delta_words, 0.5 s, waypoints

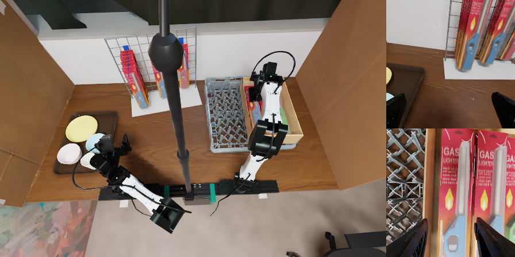R 318 746 608, 8 90 44, 99 -11 5, 49. L -372 776 393, -10 13 99, 99 -12 11, 91. Camera 976, -1 87 49, 100 1 0

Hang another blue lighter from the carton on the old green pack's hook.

R right 68 down 26 near 3 tipnear 15 cw 1 tipleft 1 open 1 L tipaway 0
